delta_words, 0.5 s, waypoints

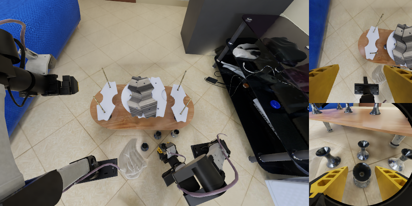R 124 775 126, -42 41 81, 89 1 46, 60. L -323 361 253, -9 88 47, 99 1 16, 94. Camera 835, 7 86 50, 100 -8 0

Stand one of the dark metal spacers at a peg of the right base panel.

R left 1 away 4 tipaway 1 tipright 1 close 1
